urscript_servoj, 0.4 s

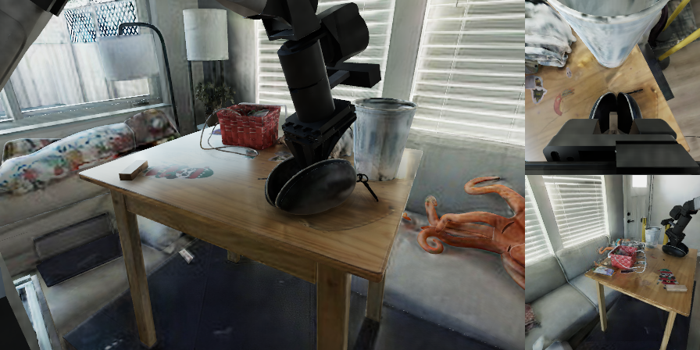R joints -19 130 110 -46 -4 -10, 472 -157 47, 40 -6 -92, -14 -99 0, 12. Camera 105 -440 244, 62 67 -40, 73 -68 -1
servoj([-0.3312, 2.2708, 1.9129, -0.8037, -0.0740, -0.1716])
rq_move(213)

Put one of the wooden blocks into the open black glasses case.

servoj([-0.3268, 2.2705, 1.8813, -0.7707, -0.0761, -0.1747])
rq_move(255)
